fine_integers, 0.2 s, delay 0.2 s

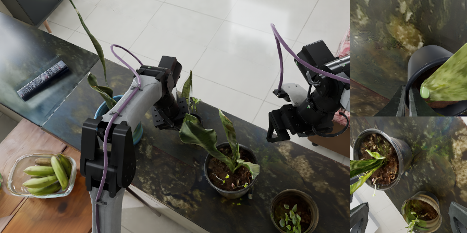R 327 -95 215, -5 42 -91, 35 -85 -41, 80. L 436 190 60, -2 -10 -99, 26 -96 10, 4. Camera -37 6 947, 49 19 -85, 8 -98 -17
32732,-9485,21461,-26649,-4914,-309,7961,43558,19024,5991,30134,4038,-468,351

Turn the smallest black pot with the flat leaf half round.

32731,-9487,21462,-26648,-4921,-312,8029,44414,19466,6197,30103,844,-332,0
